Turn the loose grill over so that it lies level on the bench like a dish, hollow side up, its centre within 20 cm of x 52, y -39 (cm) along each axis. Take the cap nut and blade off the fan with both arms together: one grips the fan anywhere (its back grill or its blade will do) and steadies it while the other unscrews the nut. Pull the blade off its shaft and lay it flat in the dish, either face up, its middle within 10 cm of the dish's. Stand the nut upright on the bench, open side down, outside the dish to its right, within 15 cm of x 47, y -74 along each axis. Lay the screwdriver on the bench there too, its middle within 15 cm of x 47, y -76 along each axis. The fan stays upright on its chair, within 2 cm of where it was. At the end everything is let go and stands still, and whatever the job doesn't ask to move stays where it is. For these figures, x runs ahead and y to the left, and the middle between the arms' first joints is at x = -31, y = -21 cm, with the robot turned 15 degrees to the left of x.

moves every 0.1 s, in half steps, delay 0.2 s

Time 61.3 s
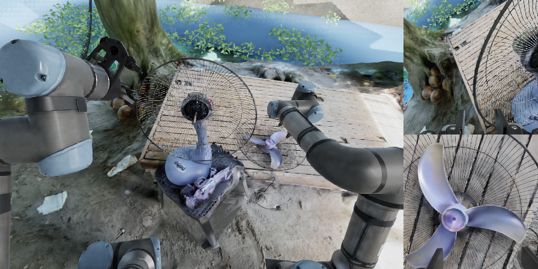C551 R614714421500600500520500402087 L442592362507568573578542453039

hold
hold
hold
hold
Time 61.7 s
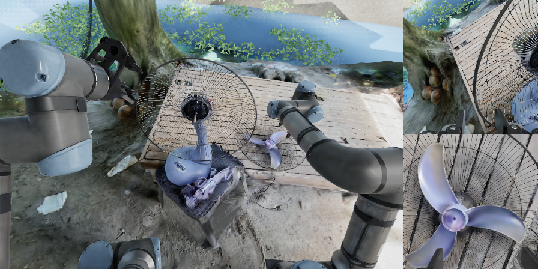C551 R614714421500600500520500402087 L442592362507568573578542453039

hold
hold
hold
hold
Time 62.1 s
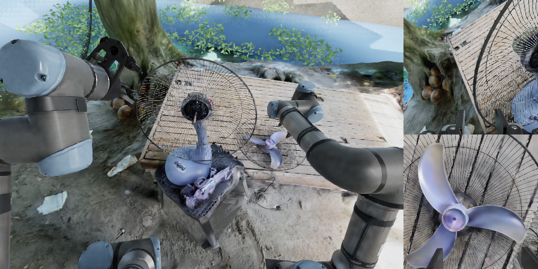C551 R614714421500600500520500402087 L442592362507568573578542453039

done
